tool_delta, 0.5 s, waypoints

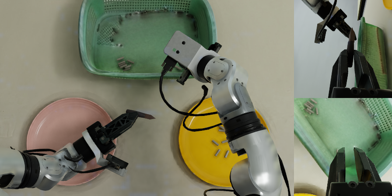R 74 826 354, -41 72 56, 54 -30 79, 14. L -27 820 217, 82 -9 56, 4 99 10, 11. Camera 927, 0 95 30, 100 0 0

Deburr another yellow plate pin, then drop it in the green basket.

R424439414510496519501 L500500500500500500489
